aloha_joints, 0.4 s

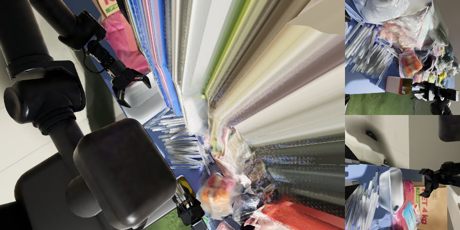R joints 45 -36 5 -106 -11 -30 64, 120 -129 142, 2 97 -23, 100 -2 0, 24. L joints 48 105 -25 -117 33 -40 -7, 185 219 191, 19 -86 -47, -98 -21 0, 96. Camera 160 -32 1087, 10 15 -98, 84 -54 0
[0.844, 1.831, -0.444, -2.035, 0.573, -0.702, -0.114, 0.90, 0.781, -0.637, 0.095, -1.853, -0.191, -0.532, 1.124, 0.22]

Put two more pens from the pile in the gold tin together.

[0.844, 1.831, -0.444, -2.035, 0.573, -0.702, -0.114, 0.90, 0.791, -0.714, 0.103, -2.195, -0.009, -0.172, 1.064, 0.27]
